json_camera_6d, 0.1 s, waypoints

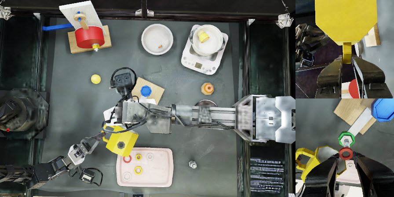R -49 55 692, -3 8 100, 97 -23 5, 22. L -161 128 728, 84 -54 10, -10 2 99, 13. Camera 860, 1 -9 -100
{"right": {"position": [-0.049, 0.055, 0.692], "rotation": [-0.237, -0.969, 0.075, 0.971, -0.234, 0.046], "gripper": 0.022}, "left": {"position": [-0.161, 0.128, 0.728], "rotation": [0.539, 0.841, 0.035, -0.103, 0.025, 0.994], "gripper": 0.013}}

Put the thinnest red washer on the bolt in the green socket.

{"right": {"position": [-0.046, 0.056, 0.702], "rotation": [-0.240, -0.968, 0.077, 0.971, -0.238, 0.031], "gripper": 0.000}, "left": {"position": [-0.161, 0.128, 0.728], "rotation": [0.542, 0.840, 0.031, -0.100, 0.029, 0.995], "gripper": 0.000}}
